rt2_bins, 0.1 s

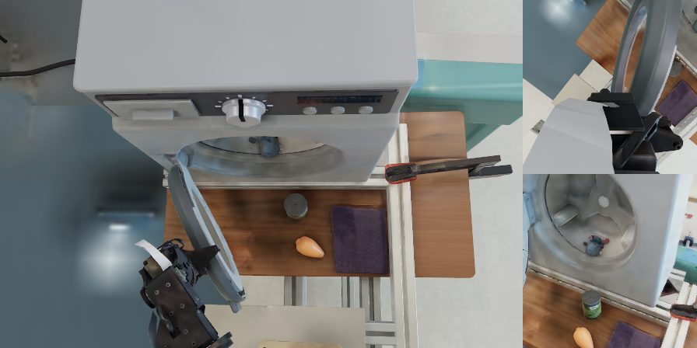R 169 152 302, 9 8 -99, 66 -75 0, 4. Camera 168 -4 927, 21 11 -97, 4 -99 -10

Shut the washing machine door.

0 134 119 128 132 123 116 237
